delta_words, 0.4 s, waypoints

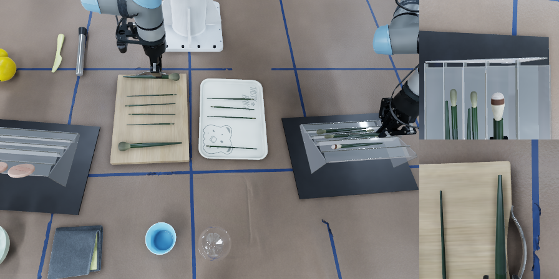R -130 752 585, 0 100 0, -3 0 100, 29. L 543 677 338, 2 98 -21, 9 -21 -97, 10. Camera 808, 5 91 41, 100 -6 0

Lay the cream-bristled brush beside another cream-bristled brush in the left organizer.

R left 2 down 6 tipaway 0 close 1 L left 1 down 5 near 1 close 10
